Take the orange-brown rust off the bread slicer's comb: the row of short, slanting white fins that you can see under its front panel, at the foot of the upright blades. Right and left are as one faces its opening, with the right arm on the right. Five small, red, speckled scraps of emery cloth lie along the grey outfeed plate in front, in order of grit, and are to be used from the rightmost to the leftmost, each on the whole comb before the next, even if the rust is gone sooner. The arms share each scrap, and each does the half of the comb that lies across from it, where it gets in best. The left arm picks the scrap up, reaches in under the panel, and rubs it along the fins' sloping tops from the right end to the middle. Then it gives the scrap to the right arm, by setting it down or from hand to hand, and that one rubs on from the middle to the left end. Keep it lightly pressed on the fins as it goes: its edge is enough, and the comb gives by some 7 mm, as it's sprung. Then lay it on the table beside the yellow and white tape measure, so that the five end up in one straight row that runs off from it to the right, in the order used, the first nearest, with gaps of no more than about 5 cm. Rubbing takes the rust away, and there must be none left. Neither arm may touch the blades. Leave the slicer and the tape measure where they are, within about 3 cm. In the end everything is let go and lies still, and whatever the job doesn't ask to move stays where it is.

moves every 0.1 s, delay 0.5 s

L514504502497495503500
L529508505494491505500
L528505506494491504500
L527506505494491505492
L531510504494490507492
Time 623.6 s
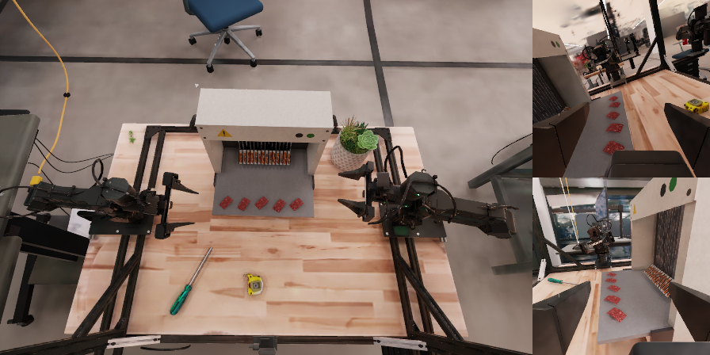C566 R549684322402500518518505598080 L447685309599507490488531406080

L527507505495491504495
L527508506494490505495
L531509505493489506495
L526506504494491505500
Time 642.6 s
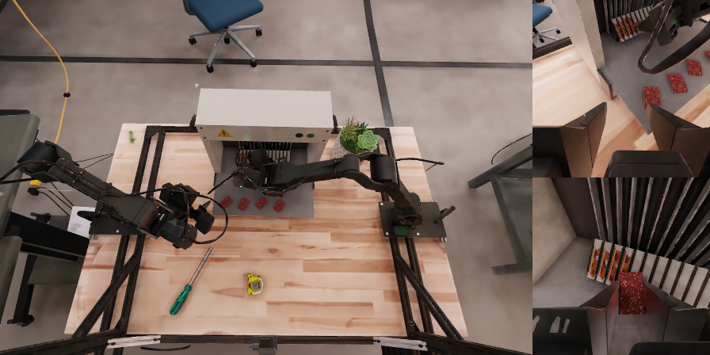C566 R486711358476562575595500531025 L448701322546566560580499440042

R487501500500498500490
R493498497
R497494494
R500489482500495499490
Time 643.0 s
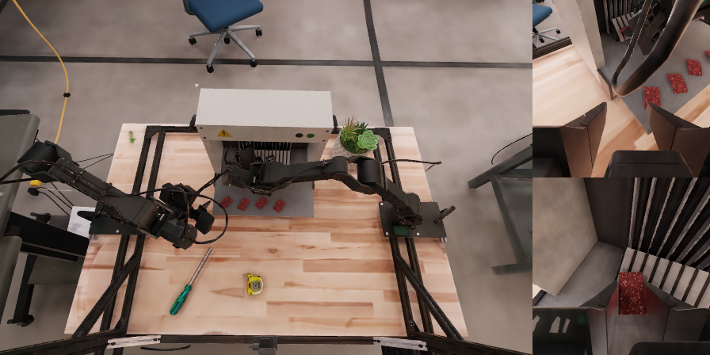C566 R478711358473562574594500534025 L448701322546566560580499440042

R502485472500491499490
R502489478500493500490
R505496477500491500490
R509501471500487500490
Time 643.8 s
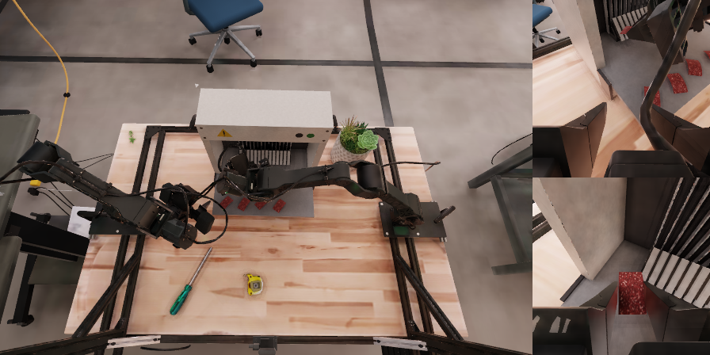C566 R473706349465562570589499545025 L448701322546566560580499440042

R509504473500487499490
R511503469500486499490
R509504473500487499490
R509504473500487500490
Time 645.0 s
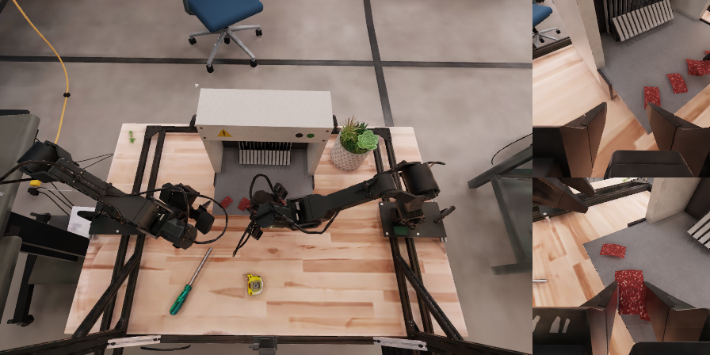C566 R484708315435563542553499585025 L448701322546566560580499440042

R509503474500488499490 L515500500
R510504473500487499490 L530501499
R510505473500487500490 L532501499
R510507473500487500490 L532501498
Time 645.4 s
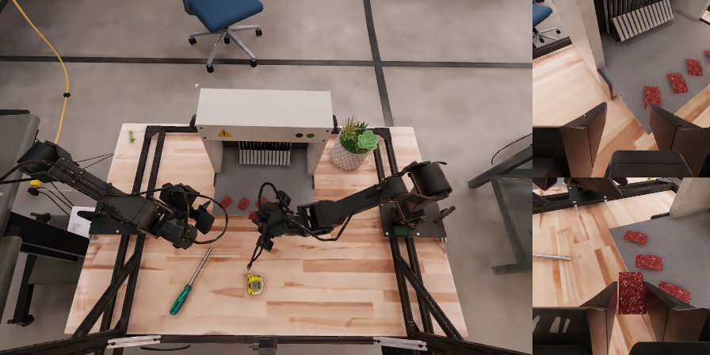C566 R489708304428563530537498593025 L448701322546566560580499440042

R510509472500486500490 L535500498
R510508473500487499490 L532500499
R510511474500487499490 L532500499500499499500
R511513472500486500490 L535501499
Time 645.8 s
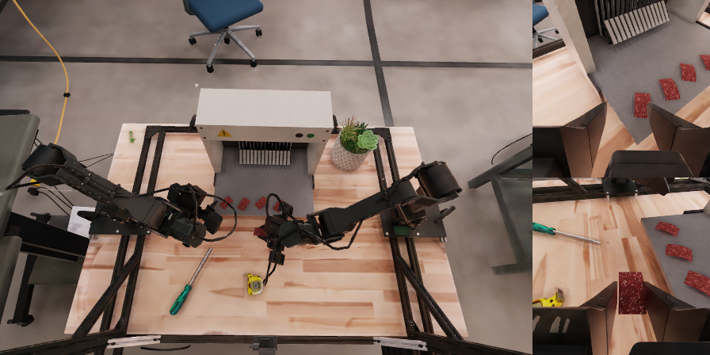C566 R493710293425564515519499598025 L456702322545566560580499440042

R511513474500487500490 L532500499
R510514473501486499490 L531500499
R510518473501486499490 L535500498
R510516475500487500490 L533501498
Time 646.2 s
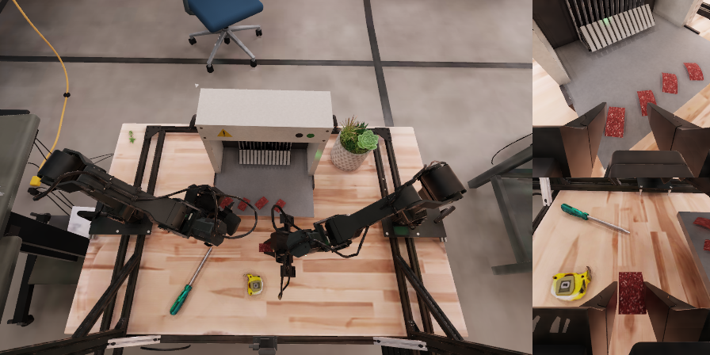C566 R497713282423564501501499600025 L468702321545566560580498441042

R511517473500487500490 L532501499
R510517474500487500490 L532502499
R510516475500487499490 L530502499500499500500
R506510485500492499490 L518501499
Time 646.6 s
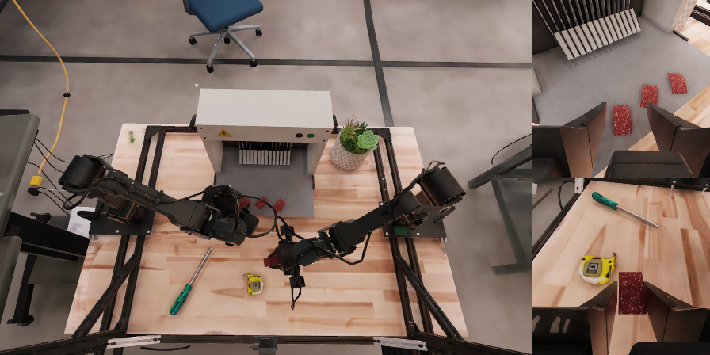C566 R501717273424564489486499599025 L480703321545566560581498441042

R503504494 L514502499
L515503499
L515502500
L512502500
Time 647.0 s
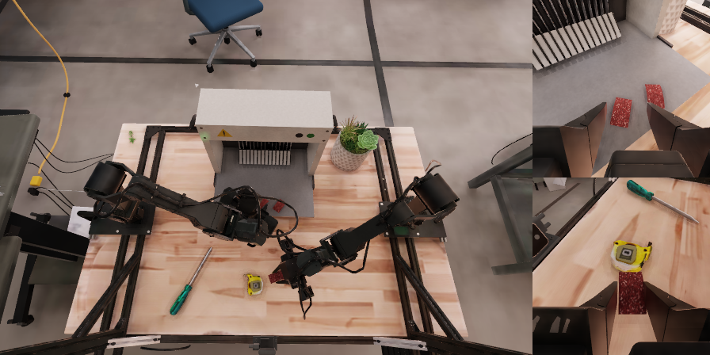C566 R506724261428564474465499594025 L495704320545566560581498441042

L510502500
L508501499
L506500500
L505501500
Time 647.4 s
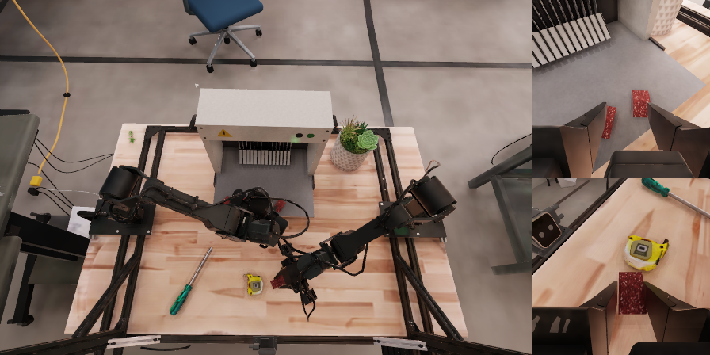C566 R507726258430565470460500592025 L501705319545566560581498442042

L505501500
L505501500
L506500500
L503500500
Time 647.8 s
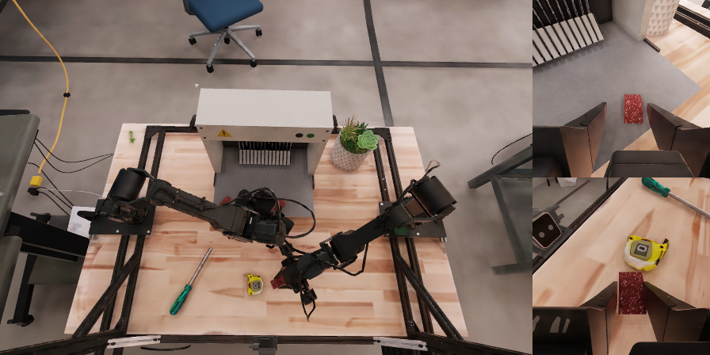C566 R507726258430565470460500592025 L505706319545566560581498442042

hold
hold
hold
hold
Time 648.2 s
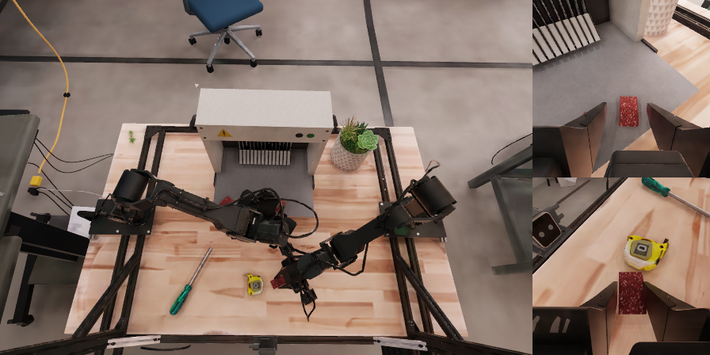C566 R507726259430565470460500592025 L507706319545566560581498442042

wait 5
R497511499 L503511502
R494522498 L506521504500502500500
R496522498 L505523505
R498517499 L504517504
R500511499 L502512503
R500509500 L501509502
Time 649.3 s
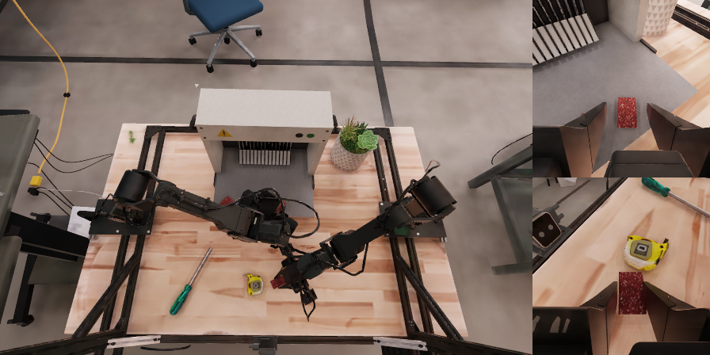C566 R507727258430565470460500592025 L507707319545566560581498442042

R501505500500500500518 L500505500500500500460
R501502500500500500518 L499503500500500500460
R501501500500500500516 L499500501500500500471
L499501501500500501476
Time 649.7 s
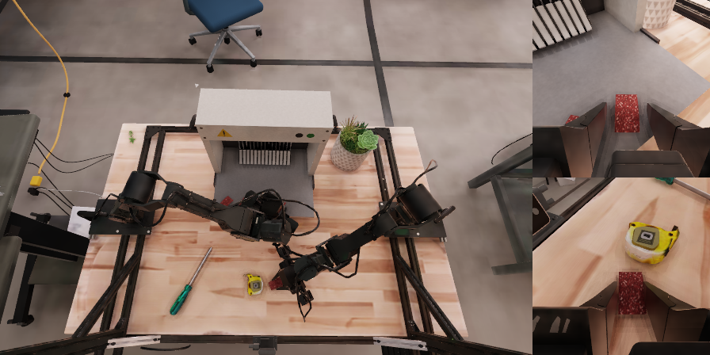C566 R506733258430565470460500592025 L509714321546566559580499440042

L499501500500500501476
L499502500500500501476
hold
R500490501 L500493500
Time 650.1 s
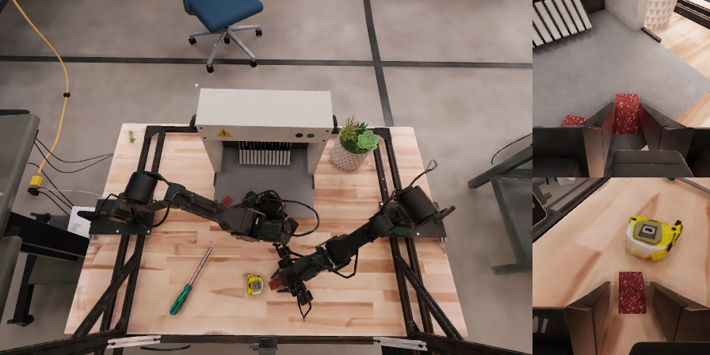C566 R506735258430564470460500592040 L509715321546565560581498441026

R500480501 L499484500
R505466504500505500500 L501475507500498500490
R509457508500510500500 L504471514500496499490
R506471506500508500500 L503482511
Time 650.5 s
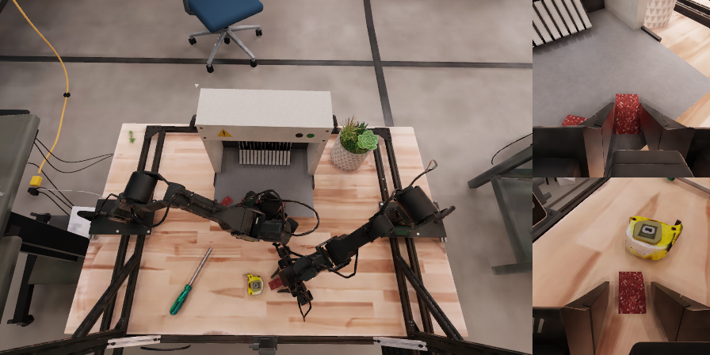C566 R506736258430564470461500592042 L509715321546566560580498441026

R502491502 L501493503
hold
hold
hold
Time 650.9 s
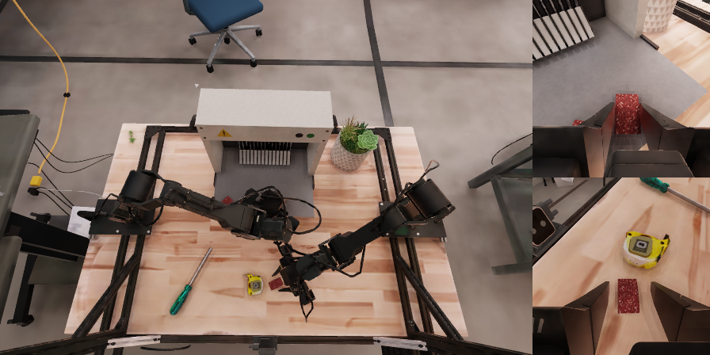C566 R507726259429565473464499593042 L510709322544566560581499441026

hold
hold
hold
L505498514501497500490
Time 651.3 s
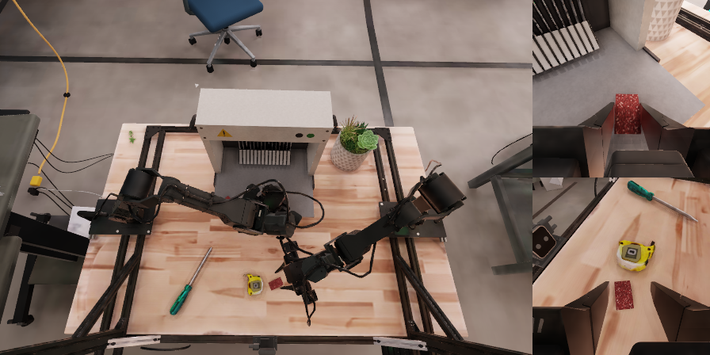C566 R508721260427565477470499595042 L510706324544566561582499443026

L509497530501493499490
L510496534501491499490
L509496533501491500490
L510496533501491500490
L510496532501491499490
L509496533501491499490
L510496533501491499490
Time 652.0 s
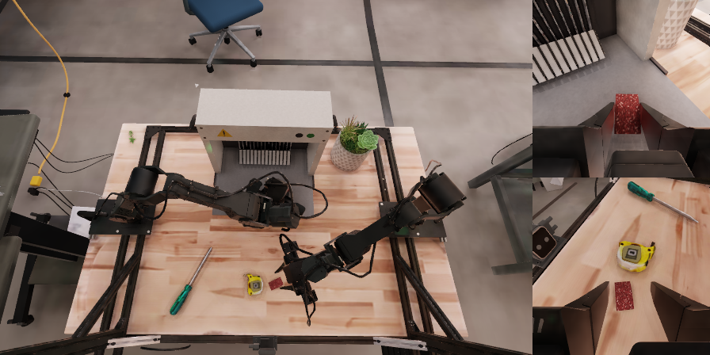C566 R507721260427565477470499595042 L513705332540565564586498448026

L507498522501494500490
L503505517
L502512515
L502514515
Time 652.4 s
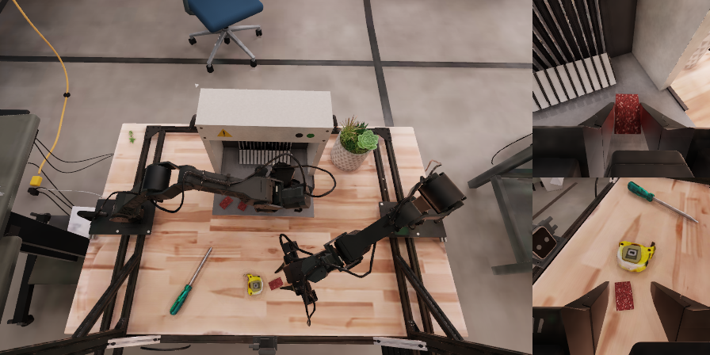C566 R507721260427565477470499595042 L516704343533564569591499458026

L500512513
L496507505
L491503502
L484502500
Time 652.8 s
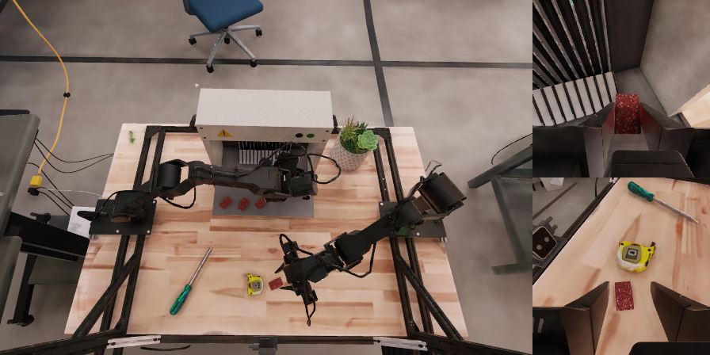C566 R507721260427565477470499595042 L519704352527563573594498466026

L478502501
L476502501
L476502502
L476501501
